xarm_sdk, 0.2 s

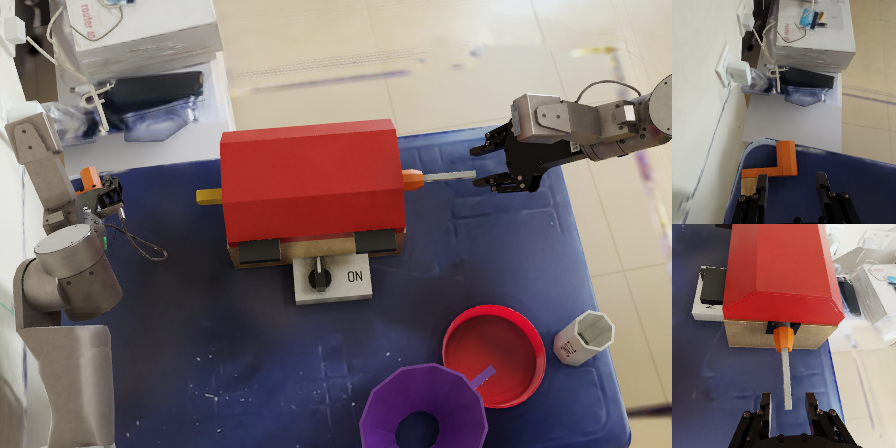R 541 -227 112, 16 71 -69, 98 -7 16, 33. L 603 279 55, 70 12 -70, 22 -97 6, 45. Camera 153 12 988, 36 -5 -93, -14 -99 0
right.set_servo_cartesian([541.1, -227.3, 111.9, 167.1, -45.0, 95.0])
right.set_gripper_position(394)
left.set_servo_cartesian([602.9, 278.9, 55.1, 175.1, -45.1, 16.3])
left.set_gripper_position(542)

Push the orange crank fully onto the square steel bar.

right.set_servo_cartesian([540.8, -227.3, 111.5, 167.1, -45.0, 94.9])
right.set_gripper_position(406)
left.set_servo_cartesian([609.5, 282.1, 54.4, 176.3, -45.0, 16.2])
left.set_gripper_position(537)
